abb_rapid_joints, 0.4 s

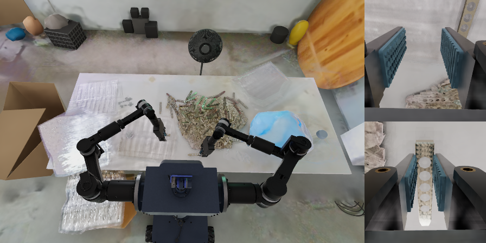R joints -11 50 -103 86 76 147, 318 -142 68, -2 18 -98, -100 -8 0, 15. L joints 3 64 -76 85 -80 40, 426 127 96, -1 -18 -98, 100 -1 -1, 33. Camera -132 5 1381, 47 0 -88, 2 -100 1
T_ROB_R: MoveAbsJ [-11.2,50.0,-102.5,85.7,76.2,147.1], vmax, fine, tool0;
T_ROB_R: g_MoveTo 14.9;
T_ROB_L: MoveAbsJ [3.2,64.1,-76.5,85.5,-80.4,40.4], vmax, fine, tool0;
T_ROB_L: g_MoveTo 33.3;

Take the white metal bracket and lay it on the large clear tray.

T_ROB_R: MoveAbsJ [-7.3,58.3,-94.3,88.6,78.1,146.7], vmax, fine, tool0;
T_ROB_R: g_MoveTo 11.0;
T_ROB_L: MoveAbsJ [-0.3,74.4,-81.9,86.0,-80.8,20.3], vmax, fine, tool0;
T_ROB_L: g_MoveTo 35.1;
